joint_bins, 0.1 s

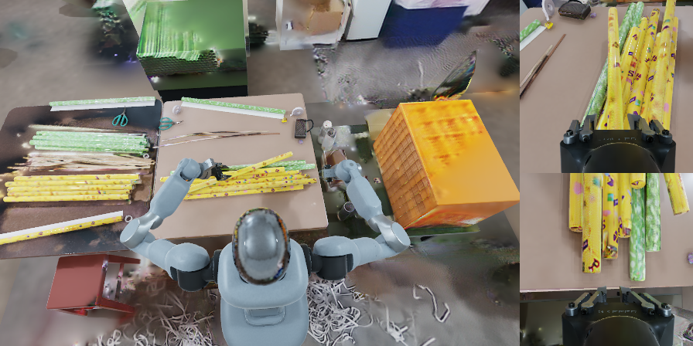R joints -43 34 -2 89 -21 -8 -59, 532 -360 49, 41 20 -89, 91 3 42, 20. L joints 29 -38 17 -92 -16 33 49, 551 141 115, 33 -55 -77, -93 -32 -18, 48. Camera -141 5 1435, 45 -2 -89, -7 -100 -1

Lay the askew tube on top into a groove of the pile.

128 128 128 128 128 128 128 50 126 126 130 130 130 129 130 120
